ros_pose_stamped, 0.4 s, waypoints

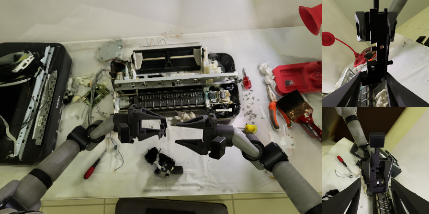R 345 -22 199, -1 100 0, 82 1 57, 45. L 379 33 157, 1 -100 0, -82 -1 -57, 37. Camera 153 -30 888, 36 9 -93, 8 -99 -6
right_pose: {position: {x: 0.3453, y: -0.0220, z: 0.1994}, orientation: {x: -0.325, y: -0.628, z: -0.626, w: 0.330}}
right_gripper: {position: 0.0446}
left_pose: {position: {x: 0.3789, y: 0.0330, z: 0.1568}, orientation: {x: 0.332, y: -0.624, z: 0.628, w: 0.325}}
left_gripper: {position: 0.0374}

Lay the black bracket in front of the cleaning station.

right_pose: {position: {x: 0.3427, y: 0.0206, z: 0.1996}, orientation: {x: -0.331, y: -0.624, z: -0.625, w: 0.332}}
right_gripper: {position: 0.0452}
left_pose: {position: {x: 0.3789, y: 0.0329, z: 0.1571}, orientation: {x: 0.332, y: -0.624, z: 0.628, w: 0.325}}
left_gripper: {position: 0.0265}
